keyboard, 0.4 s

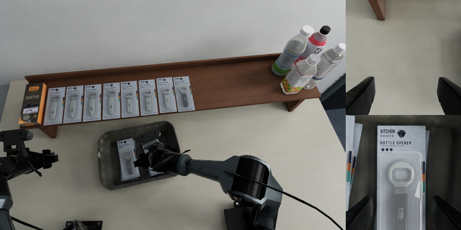R -53 838 250, -14 93 35, 94 2 33, 66. L -409 699 200, -5 90 43, 99 0 13, 66. Camera 902, 2 89 45, 100 -2 0

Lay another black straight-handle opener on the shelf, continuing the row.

R> f23 l1
